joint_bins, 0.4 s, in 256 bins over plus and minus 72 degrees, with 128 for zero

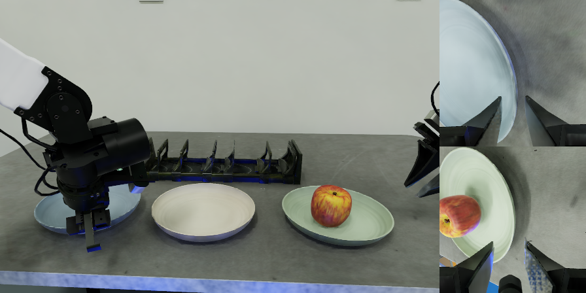R joints -28 107 79 -79 -35 -31, 294 -354 83, 4 61 -79, -5 -79 -61, 27. L joints -50 75 35 -43 -32 14, 203 208 38, 46 25 -85, -75 -40 -53, 22. Camera -224 -51 326, 94 8 -32, 9 -100 0

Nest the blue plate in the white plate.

128 128 128 128 128 128 81 130 130 125 134 128 131 0
